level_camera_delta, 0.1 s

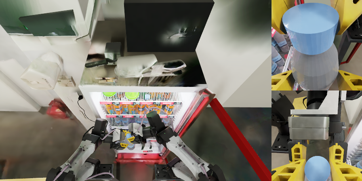R -43 802 254, -90 44 -3, -4 -1 100, 29. L -63 871 253, 91 41 3, 3 0 -100, 51. Camera 1448, -1 82 57, 100 1 0

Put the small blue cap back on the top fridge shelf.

R500495500500500500471 L500500500500500500461
